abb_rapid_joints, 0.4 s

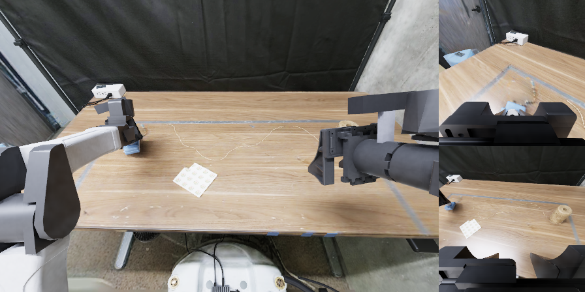R joints -1 69 65 -35 -10 -5, 335 -231 203, 76 16 -62, 17 -98 -5, 74. L joints 3 135 103 -4 -27 -17, 604 348 43, 70 50 -52, 57 -82 -1, 28. Camera 102 4 533, 68 0 -73, -2 -100 -2
T_ROB_R: MoveAbsJ [-1.0,69.2,64.5,-34.7,-10.1,-5.1], vmax, fine, tool0;
T_ROB_R: g_MoveTo 73.9;
T_ROB_L: MoveAbsJ [3.1,135.0,102.8,-3.7,-27.4,-17.4], vmax, fine, tool0;
T_ROB_L: g_MoveTo 28.5;

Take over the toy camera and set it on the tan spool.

T_ROB_R: MoveAbsJ [-1.4,68.5,60.9,-28.8,-17.4,-8.2], vmax, fine, tool0;
T_ROB_L: MoveAbsJ [1.3,122.5,94.3,-5.0,-19.1,-11.6], vmax, fine, tool0;
T_ROB_L: g_MoveTo 0.0;
